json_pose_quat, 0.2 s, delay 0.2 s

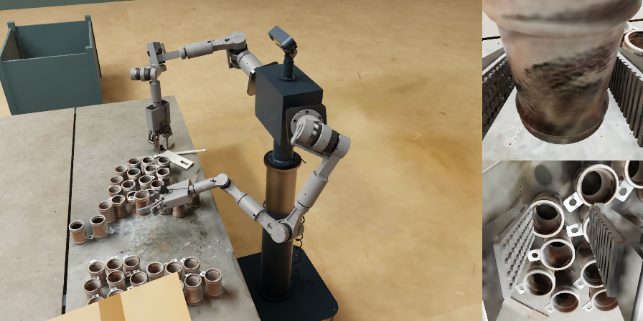R 489 -133 237, 1 0 -100, 86 52 1, 34. L 614 90 139, 89 -29 -35, -31 -95 0, 55. Base. Camera 711 1473 1260, -28 -78 -56, -94 33 0
{"right": {"position": [0.489, -0.133, 0.237], "rotation": [0.004, 0.492, 0.870, 0.001], "gripper": 0.034}, "left": {"position": [0.614, 0.090, 0.139], "rotation": [0.089, 0.812, -0.130, 0.562], "gripper": 0.055}, "base": [0.000, 0.000, 0.000]}

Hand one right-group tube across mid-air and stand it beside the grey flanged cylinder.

{"right": {"position": [0.495, -0.237, 0.233], "rotation": [0.004, 0.626, 0.779, -0.002], "gripper": 0.048}, "left": {"position": [0.692, 0.139, 0.101], "rotation": [0.030, 0.821, -0.040, 0.569], "gripper": 0.014}, "base": [0.000, 0.000, -0.001]}
